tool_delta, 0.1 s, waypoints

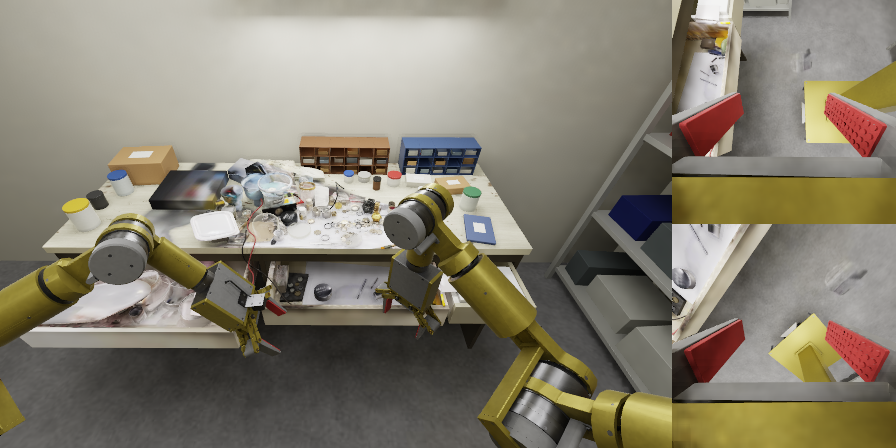R 153 656 407, 0 100 0, 70 0 -71, 83. L -119 620 361, 57 82 0, -1 0 -100, 83. Base. Camera 808, 0 66 75, 100 0 0

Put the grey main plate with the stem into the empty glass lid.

R500499500501501500500 L500500500500500499500 B515506500
